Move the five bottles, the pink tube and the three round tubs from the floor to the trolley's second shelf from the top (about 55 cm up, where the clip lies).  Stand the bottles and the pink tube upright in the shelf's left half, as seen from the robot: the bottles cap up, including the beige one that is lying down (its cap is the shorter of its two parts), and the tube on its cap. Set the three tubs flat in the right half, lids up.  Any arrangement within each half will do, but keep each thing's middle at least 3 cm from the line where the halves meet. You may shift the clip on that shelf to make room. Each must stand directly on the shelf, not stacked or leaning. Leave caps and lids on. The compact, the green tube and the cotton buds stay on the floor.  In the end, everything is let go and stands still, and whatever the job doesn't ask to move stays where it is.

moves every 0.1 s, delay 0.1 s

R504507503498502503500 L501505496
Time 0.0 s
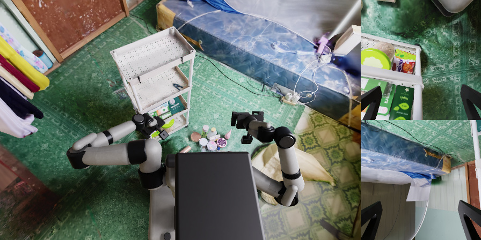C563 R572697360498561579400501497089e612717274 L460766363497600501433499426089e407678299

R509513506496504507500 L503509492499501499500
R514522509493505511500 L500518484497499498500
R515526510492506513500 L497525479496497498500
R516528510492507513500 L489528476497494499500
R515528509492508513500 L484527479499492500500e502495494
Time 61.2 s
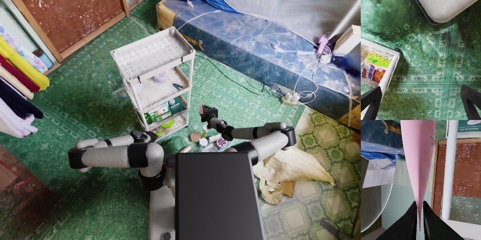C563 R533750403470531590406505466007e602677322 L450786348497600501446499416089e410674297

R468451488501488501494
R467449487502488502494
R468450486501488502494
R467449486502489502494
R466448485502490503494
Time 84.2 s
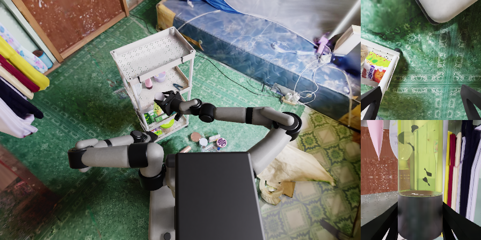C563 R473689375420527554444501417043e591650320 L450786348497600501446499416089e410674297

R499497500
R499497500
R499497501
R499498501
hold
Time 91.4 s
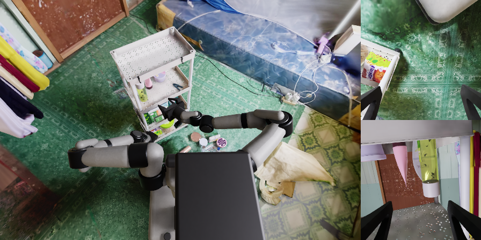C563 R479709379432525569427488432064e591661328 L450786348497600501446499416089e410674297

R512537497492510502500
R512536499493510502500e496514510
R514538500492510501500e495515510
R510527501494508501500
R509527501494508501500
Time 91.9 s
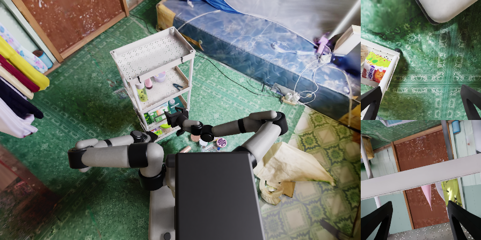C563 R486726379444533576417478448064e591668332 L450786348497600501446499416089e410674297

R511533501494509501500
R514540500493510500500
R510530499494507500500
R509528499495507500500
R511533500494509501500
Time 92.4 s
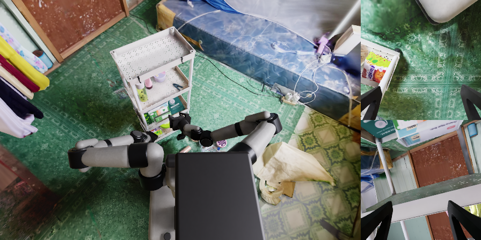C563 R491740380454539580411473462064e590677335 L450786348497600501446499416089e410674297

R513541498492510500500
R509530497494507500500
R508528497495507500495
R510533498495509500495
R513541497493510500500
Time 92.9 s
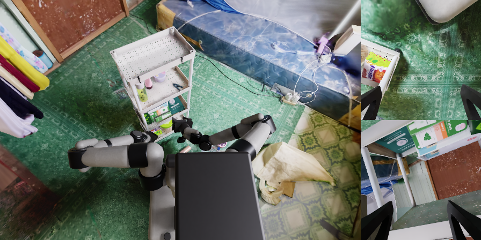C563 R496754381466546582407470478061e588687338 L450786348497600501446499416089e410674297

R508531495495507500500
R508529496495508500500
R510533496495509500500
R512539496494511499500
R508529496495508499500
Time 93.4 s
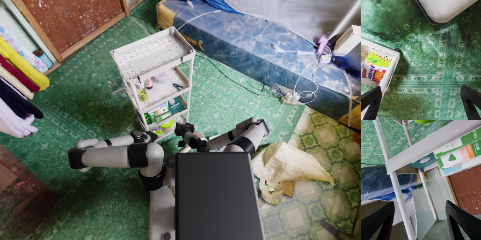C563 R502771381480553582405470496059e586699339 L450786348497600501446499416089e410674297

R506527495495508500491
R510531497496511500491
R513538496495512499500
R507528494495508500500
R507526495496509500500e496523493
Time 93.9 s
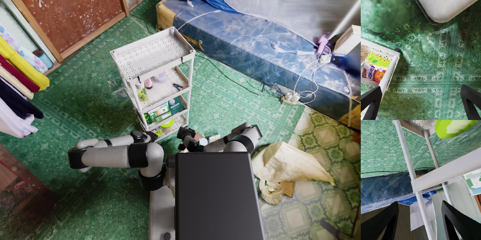C563 R507786380494559581405472513050e582711338 L450786348497600501446499416089e410674297

R511531496496512499500
R513540491494513499500
R506526491495507500500
R506523494496508500493
R510529495496512499493
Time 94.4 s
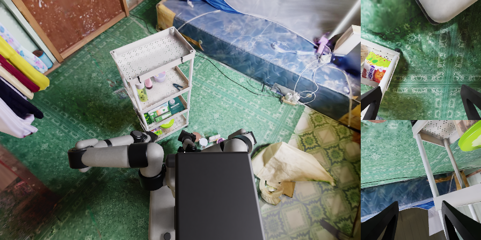C563 R512799379507563577408474530048e579722335 L450786348497600501446499416089e410674297

R513536490495514498500
R511537486494514498500
R511536488494515499500
R509530490495513499500
R511532487495513498500
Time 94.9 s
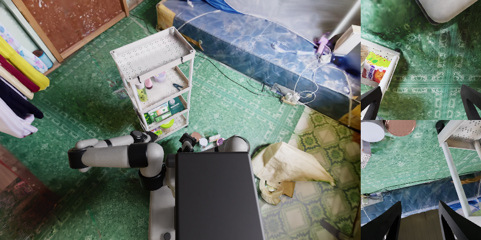C563 R519814378527567570417479552043e573733331 L450786348497600501446499416089e410674297

R513534486494516497500
R510528487495513498500
R508527485495514498500
R512529485495516497500
R509523486495512498500
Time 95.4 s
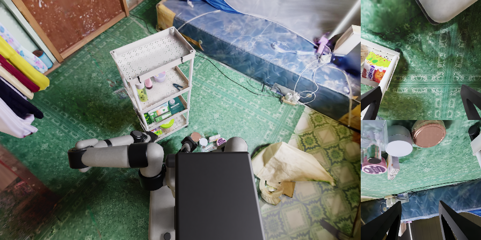C563 R526828374546568557431486571043e565741326 L450786348497600501446499416089e410674297

R507520485495511498500
R509518488496512498500
R508517488496512498500
R504514488496509499500
R503511489496507499500
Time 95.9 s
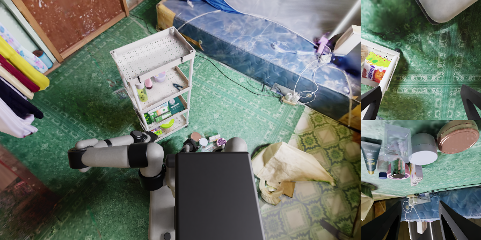C563 R531836370558568544445493583043e557746322 L450786348497600501446499416089e410674297

R504509491497507498500
R505508491497507498500e486500502
R502507491498506499500e488499503
R500505494498504500500
R501504496499504500500
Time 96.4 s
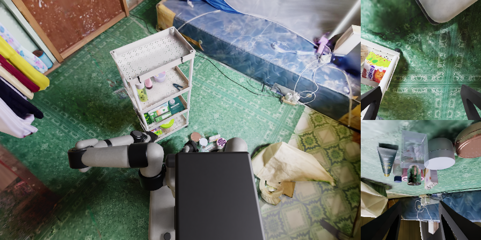C563 R534840367565568535454498589043e551747322 L450786348497600501446499416089e410674297

R502505496499504499500
R501506494498503499500
R498504496
R498502498
R499502497
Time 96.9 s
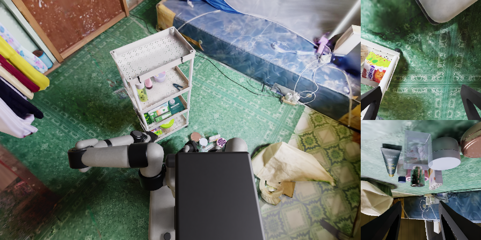C563 R535841366567567531458499591043e549748321 L450786348497600501446499416089e410674297

R499502497
R499502497
R499502497
R499502498
hold
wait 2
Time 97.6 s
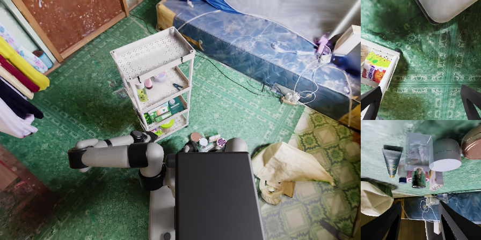C563 R534841366567568531458500591043e548748321 L450786348497600501446499416089e410674297

hold
R507509504
R514518509
R512514505
R508512502
R507512504500500502500
R511511504
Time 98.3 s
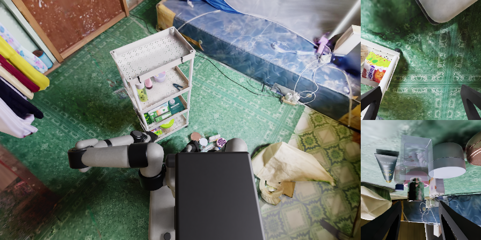C563 R539848369567568531458500591043e546749320 L450786348497600501446499416089e410674297

R510509503
R506506501
R501504502
R503503502
R505503501
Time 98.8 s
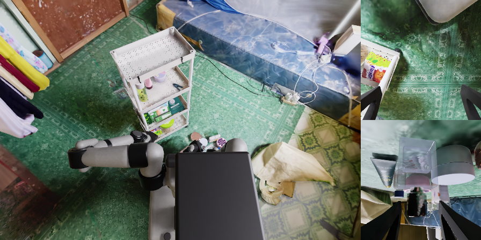C563 R544852370567569529460500592043e543750321 L450786348497600501446499416089e410674297

R505504501500500499500
R506503501
R502502502
R501502502501500500500
R501500502
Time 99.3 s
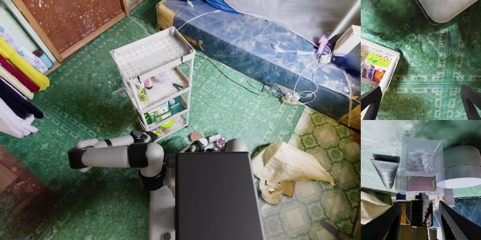C563 R547854370567568528461500592043e542750321 L450786348497600501446499416089e410674297

R498500501
R498499502
R499499502
R500499502
R500499502
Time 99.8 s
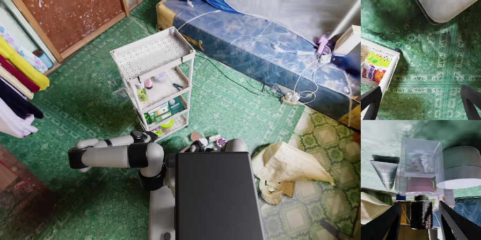C563 R546854370567568528461500592043e540749321 L450786348497600501446499416089e410674297

R500499502
hold
hold
R504498501500501499482
R508497501499503499482
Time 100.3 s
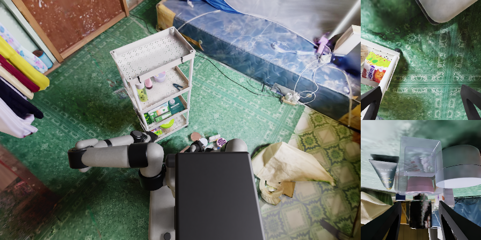C563 R546854371568568529461500592038e540749322 L450786348497600501446499416089e410674297

R507497500499503499480
R506498500500502499490
R504500498500502499492
R504500498500502500492
R502499500500501500492
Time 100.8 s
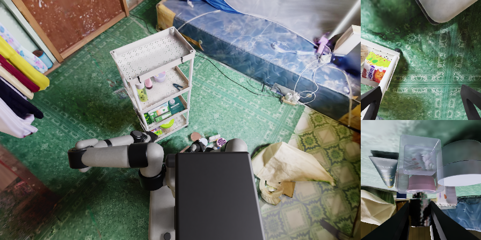C563 R548854371569567527462501593022e541749322 L450786348497600501446499416089e410674297

R501497499500501500479
R502495498
R502494497
R506494496
R507493494
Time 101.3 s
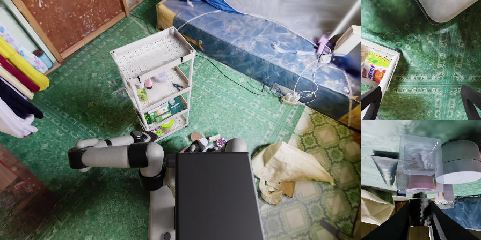C563 R546852370568568528462500592022e544749321 L450786348497600501446499416089e410674297

R506491494
R505490493499501500490
R505489494
R503489495497498501490
R500491495495496502490
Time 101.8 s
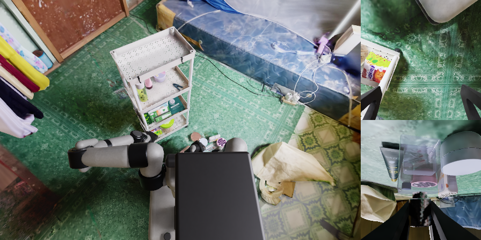C563 R546847367567569528461501592022e553748321 L450786348497600501446499416089e410674297

R500489496495495502490
R500487495494495502490
R497482499494493503490
R496477504495492504490
R494471509496490504490
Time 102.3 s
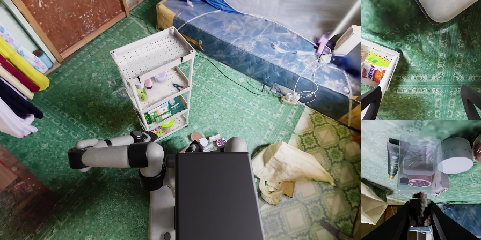C563 R541840366559575529450506586022e565742325 L450786348497600501446499416089e410674297

R494468511496489503490
R489463513497486504490
R485459516498484504490
R482454518498482504490
R480451519499481504490
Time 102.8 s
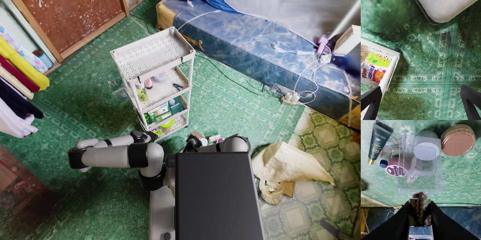C563 R532822372543582538429505570022e576728333 L450786348497600501446499416089e410674297

R478448519500481504490e514455517
R478448517501481503490e511455514
R477447516502481503490
R477447515502481503490
R478448513502481502490
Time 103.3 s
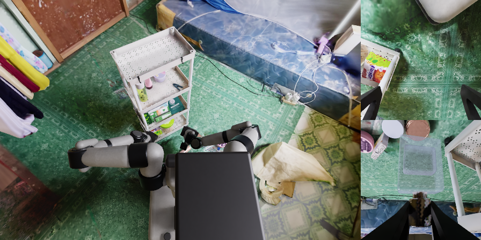C563 R519796379521584550409499540022e583708339 L450786348497600501446499416089e410674297

R478446513503482501490
R478445511503482501490
R478446509504481502490
R479446508505481502490
R480448506505482501490
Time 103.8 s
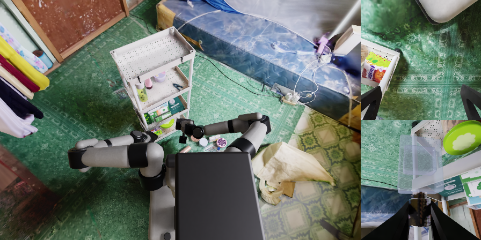C563 R505769383499581559400495506022e586688340 L450786348497600501446499416089e410674297

R479448505505482501490
R479448504505482502490
R481449502505482502490
R481450501506482501490
R482451500506482501490
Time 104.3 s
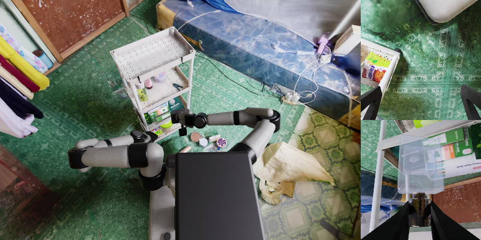C563 R494743385477575562404494472022e588672336 L450786348497600501446499416089e410674297

R481451500506482502490
R483452500507482502490
R483453499507482501490
R484456499506483501490
R484456502506483501490
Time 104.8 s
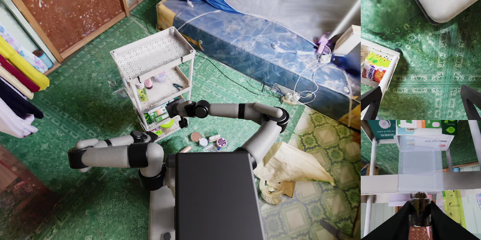C563 R484719383454567558420496441022e589661332 L450786348497600501446499416089e410674297

R489465504506486501490
R491470504505489501490
R495485501502494500490
R499494503
hold
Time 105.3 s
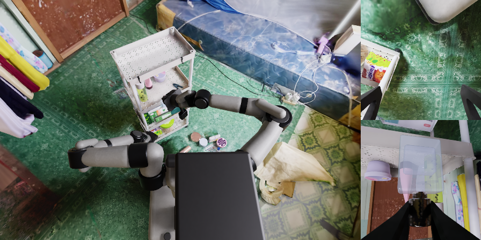C563 R479704384442562553432500426022e588656330 L450786348497600501446499416089e410674297

hold
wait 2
R495502507
R490503515499499501490
R484502522
R480500526
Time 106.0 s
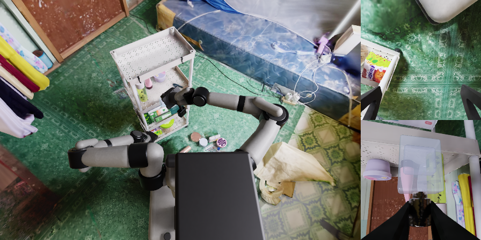C563 R476705389442562553433500426022e585657333 L450786348497600501446499416089e410674297

R477499526
R477499524
R479502523
R480504523499499500490
R482510520498499499490
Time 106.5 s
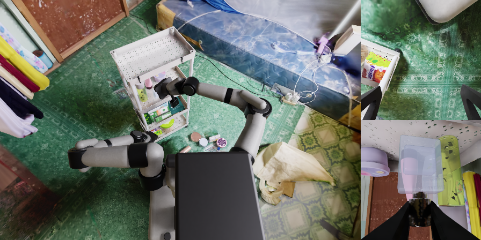C563 R467706403442562553433499426022e573661342 L450786348497600501446499416089e410674297

R483512516498499499490
R487511510498499499490
R490510507498499499490
R492509507
R493508506499499499490
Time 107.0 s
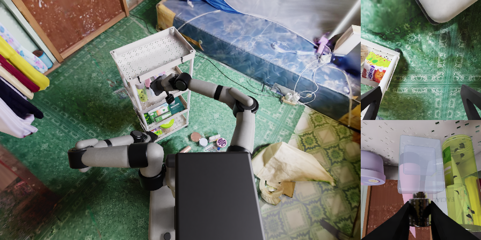C563 R461712410443565550433499426022e564665347 L450786348497600501446499416089e410674297

R494507504
R496503501
R498503500
R499505500
R499506500
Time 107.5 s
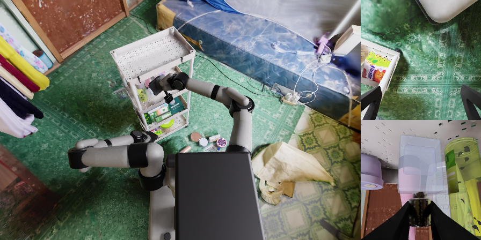C563 R459714411444566549434500425022e561667348 L450786348497600501446499416089e410674297

R498507500499500500490
R499506501
R499504500
R499503500
R500503500
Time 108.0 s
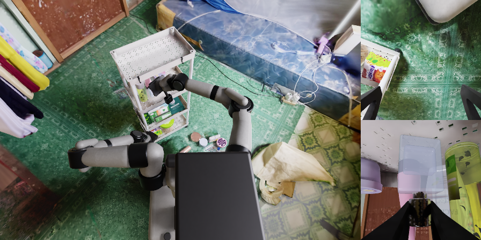C563 R459716412444566549434500425022e561668349 L450786348497600501446499416089e410674297

R500503499
R500503499
R500503499
R501503499
R501503499
R501503500
R501503500500500499521
R501502499500500499521
R500502499500500499518
R499497501
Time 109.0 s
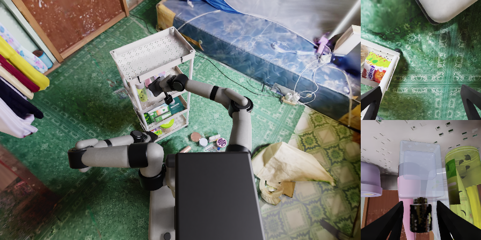C563 R459718411444567549434499425039e561668349 L450786348497600501446499416089e410674297

R499497500
R499497500
R500498501
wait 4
R508494495501501499500
R517489489501502499500
R524487485
R528490485
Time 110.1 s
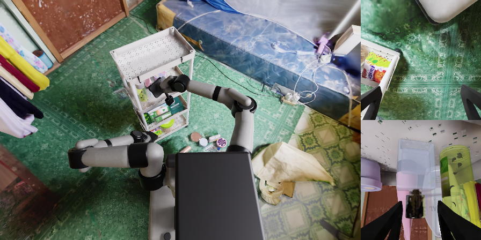C563 R461714408444567550434501425040e565666347 L450786348497600501446499416089e410674297

R526496478501503501500
R523500473502503502500
R517503481
R518501483501502501500
R520499477503502502500
